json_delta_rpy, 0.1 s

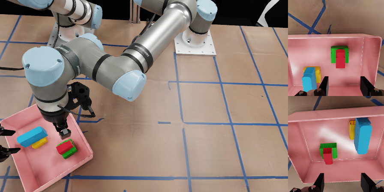R 706 -378 207, -26 43 -86, -86 -50 1, 59. L 664 -241 210, 12 -17 -98, 83 56 0, 52. Camera 877 -5 825, -49 7 -87, 1 100 7

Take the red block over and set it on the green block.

{"done": true}
